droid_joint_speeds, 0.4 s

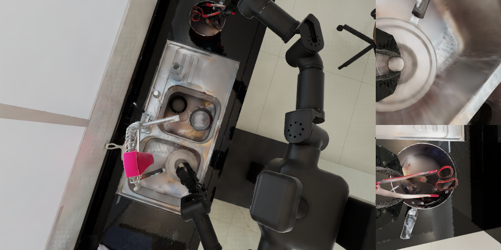R joints -40 -76 29 -60 -34 63 41, 400 -743 384, 33 -12 -94, -9 -99 10, 38. L joints -15 36 -53 -103 49 45 23, 359 67 110, 43 -30 -85, -57 -82 0, 27. Camera 374 -100 1532, 2 -5 -100, -95 -30 0

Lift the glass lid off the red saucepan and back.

[-0.05, 0.25, 0.11, 0.54, 0.13, -0.40, 0.23, 0.60, 0.00, 0.00, 0.00, 0.00, 0.00, 0.00, 0.00, 1.00]
